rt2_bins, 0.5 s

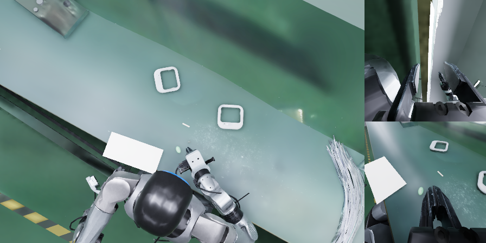R 182 20 63, 47 71 -52, 83 -55 1, 0. L 8 198 11, 98 1 -18, 18 1 98, 45. Camera 93 -3 1277, 14 7 -99, 47 -88 0

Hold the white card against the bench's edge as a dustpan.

0 128 128 128 127 126 129 255 128 128 128 128 128 128 114
